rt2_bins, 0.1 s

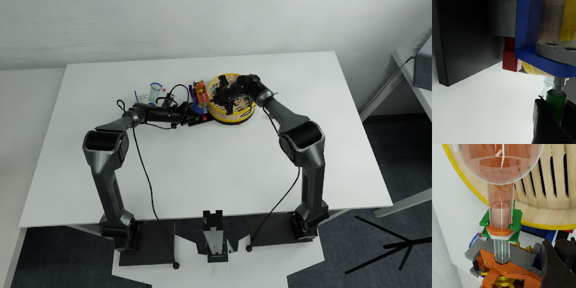R 462 -34 136, 38 43 -82, -86 -15 -49, 17. L 419 57 89, 20 -85 -50, 12 -48 87, 14. Camera -144 -4 924, 46 -1 -89, -6 -100 -1

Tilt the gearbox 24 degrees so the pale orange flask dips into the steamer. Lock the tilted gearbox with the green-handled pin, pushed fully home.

0 128 128 127 134 130 128 250 128 128 128 128 128 128 255
